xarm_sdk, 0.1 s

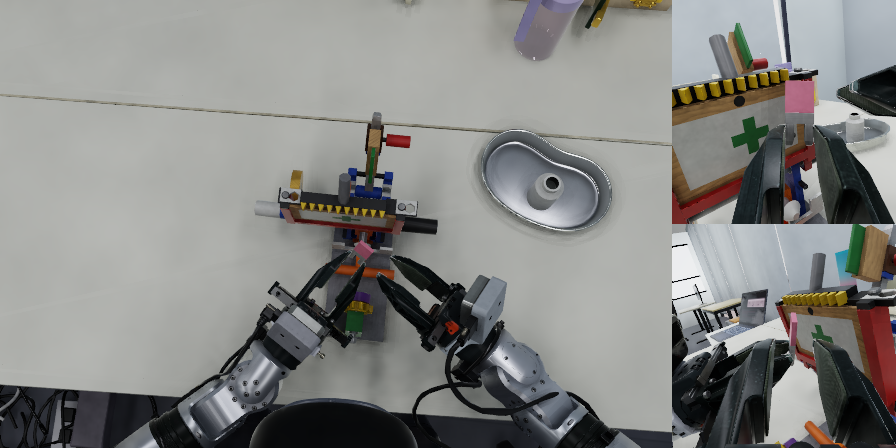R 248 -50 163, 58 79 20, 81 -52 -28, 24. L 259 -6 143, 77 -59 27, -57 -81 -15, 17. Camera 68 2 925, 29 1 -96, 5 -100 0
right.set_servo_cartesian([248.1, -49.6, 162.6, -54.8, -69.7, -69.6])
right.set_gripper_position(251)
left.set_servo_cartesian([258.8, -5.9, 143.3, -29.7, -72.0, 173.5])
left.set_gripper_position(174)

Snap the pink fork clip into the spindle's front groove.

right.set_servo_cartesian([256.8, -38.5, 165.5, -54.1, -69.6, -70.3])
right.set_gripper_position(253)
left.set_servo_cartesian([258.7, -5.9, 143.5, -29.7, -72.0, 173.5])
left.set_gripper_position(0)
